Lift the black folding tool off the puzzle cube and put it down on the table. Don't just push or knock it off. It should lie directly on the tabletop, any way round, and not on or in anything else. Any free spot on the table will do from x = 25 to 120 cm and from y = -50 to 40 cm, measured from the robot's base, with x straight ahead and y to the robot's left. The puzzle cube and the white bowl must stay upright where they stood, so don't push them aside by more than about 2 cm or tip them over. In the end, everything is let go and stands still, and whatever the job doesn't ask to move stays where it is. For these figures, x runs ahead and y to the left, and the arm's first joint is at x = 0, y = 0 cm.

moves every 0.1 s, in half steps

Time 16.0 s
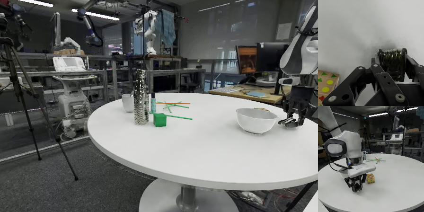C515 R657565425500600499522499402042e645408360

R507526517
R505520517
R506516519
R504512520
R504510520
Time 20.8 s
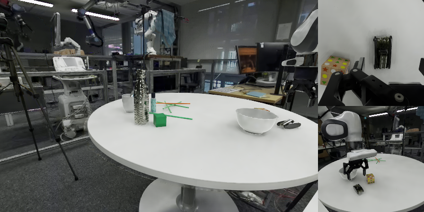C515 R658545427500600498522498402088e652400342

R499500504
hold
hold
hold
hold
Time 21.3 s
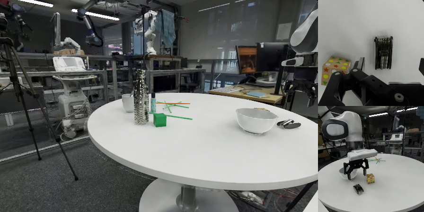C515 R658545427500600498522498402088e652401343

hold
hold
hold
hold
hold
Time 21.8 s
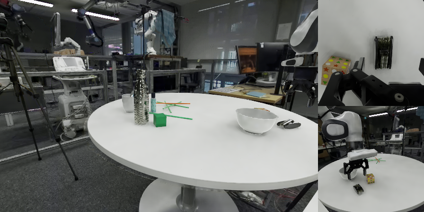C515 R658545427500600498522498402088e652401343

hold
hold
hold
hold
hold
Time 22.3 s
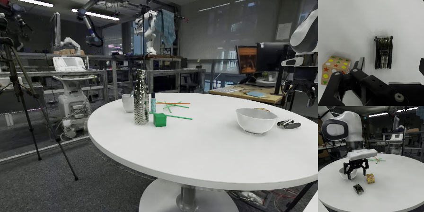C515 R658545427500600498522498402088e652401343

done
